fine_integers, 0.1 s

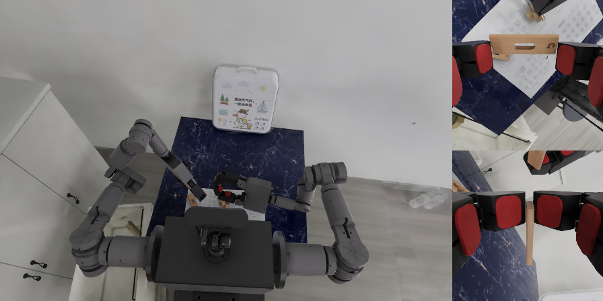R 393 55 151, 26 96 -5, 39 -6 92, 1. L 327 129 197, -12 -33 -94, -71 -63 32, 70. Camera -156 -29 1333, 54 2 -84, 4 -100 1
39314,5492,15141,-7204,-20858,-21018,147,32719,12901,19689,25484,-11105,266,6961

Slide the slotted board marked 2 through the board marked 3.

39370,5712,15311,-10118,-17986,-18964,0,33174,10743,21793,24966,-8182,103,5797
